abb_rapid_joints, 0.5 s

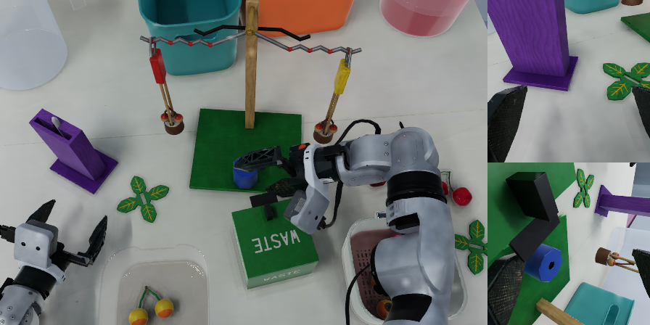R joints -75 -42 29 67 -69 -88 3, 347 -76 104, 17 81 -56, 12 55 83, 82. L joints -3 24 12 -9 -15 15 -27, 332 204 56, 91 -33 -23, -36 -93 -9, 82. Camera 80 -32 682, 45 -4 -89, -9 -100 0
T_ROB_R: MoveAbsJ [-75.3,-41.8,29.5,67.0,-69.4,-88.2,2.5], vmax, fine, tool0;
T_ROB_R: g_MoveTo 82.4;
T_ROB_L: MoveAbsJ [-2.8,24.5,11.6,-8.7,-14.8,14.6,-27.1], vmax, fine, tool0;
T_ROB_L: g_MoveTo 82.4;

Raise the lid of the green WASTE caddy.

T_ROB_R: MoveAbsJ [-72.8,-45.2,25.8,64.9,-59.8,-91.8,2.7], vmax, fine, tool0;
